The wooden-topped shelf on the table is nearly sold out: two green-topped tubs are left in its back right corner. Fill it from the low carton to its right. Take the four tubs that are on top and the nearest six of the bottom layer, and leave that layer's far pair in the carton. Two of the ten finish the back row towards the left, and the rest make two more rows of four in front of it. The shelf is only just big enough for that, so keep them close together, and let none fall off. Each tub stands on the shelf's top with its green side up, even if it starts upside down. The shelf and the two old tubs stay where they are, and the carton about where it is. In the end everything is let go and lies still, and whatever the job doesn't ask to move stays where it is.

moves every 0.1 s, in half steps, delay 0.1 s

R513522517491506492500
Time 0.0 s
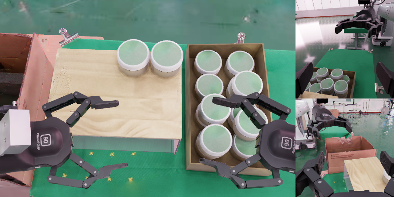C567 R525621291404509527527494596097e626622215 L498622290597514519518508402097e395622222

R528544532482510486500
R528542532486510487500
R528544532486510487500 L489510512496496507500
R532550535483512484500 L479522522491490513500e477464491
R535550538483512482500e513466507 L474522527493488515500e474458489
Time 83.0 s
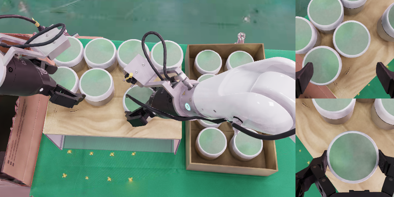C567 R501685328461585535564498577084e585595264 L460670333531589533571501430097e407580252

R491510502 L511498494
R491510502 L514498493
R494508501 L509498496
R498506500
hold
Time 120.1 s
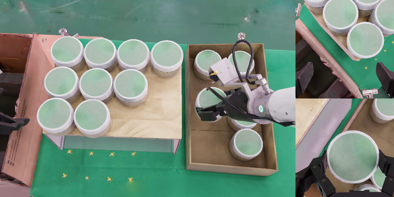C567 R549701335477589540584498554084e605602252 L431669319532589532570501429097e392580234

R484400499500494500490
R482410498
R484422497502496500490
R490456498e495486505
R495484503e495502503
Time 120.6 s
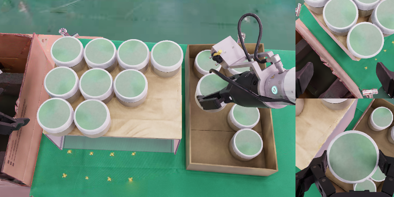C567 R546680334475589539582498557084e605591254 L431669319532589532570501429097e392580234

hold
hold
hold
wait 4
R469500504
R440502506
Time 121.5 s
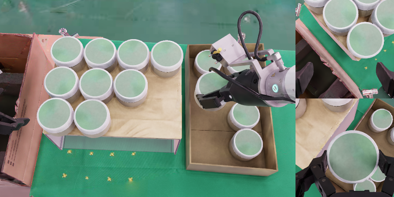C567 R545679334475589539582498557084e604591255 L431669319532589532570501429097e392580234

R438502502
R444504505
R439508508
R435508507
R462506505
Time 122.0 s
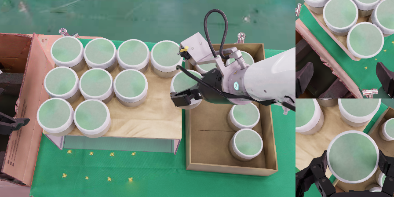C567 R529680335475588539582498557084e594591261 L431669319532589532570501429097e392580234

R474512505
R476518507
R470518506
R478514506
R485510503
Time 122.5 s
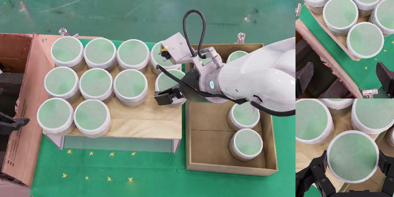C567 R521683337475588539582498557084e587592263 L431669319532589532570501429097e392580234

R489512502
R493514505
R495514505
R495514505
R493514505
